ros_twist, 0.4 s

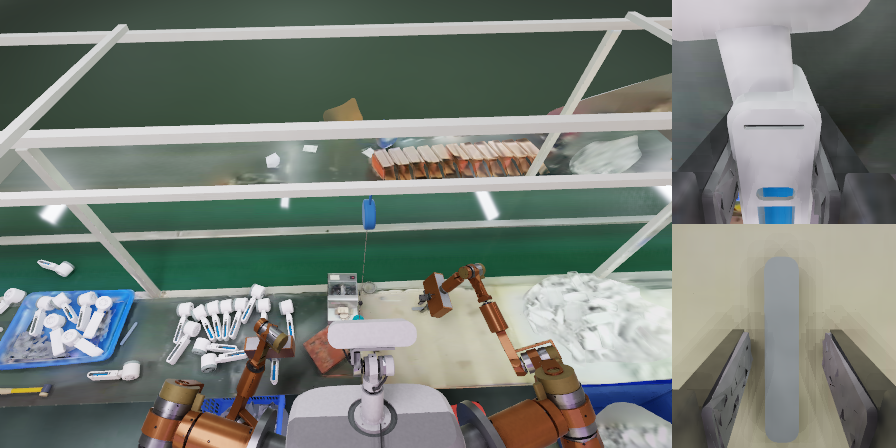R 501 -304 17, 0 38 -92, 100 1 0, 27. L 285 283 92, -1 0 -100, 1 -100 0, 18. Camera -113 63 1297, 65 -1 -76, -3 -100 -1

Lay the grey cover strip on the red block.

right_twist: {linear: {x: 0.006, y: -0.004, z: 0.000}, angular: {x: 0.00, y: 0.00, z: 0.00}}
right_gripper: {position: 0.009}
left_twist: {linear: {x: 0.037, y: -0.256, z: 0.023}, angular: {x: 0.02, y: 0.02, z: 0.11}}
left_gripper: {position: 0.005}
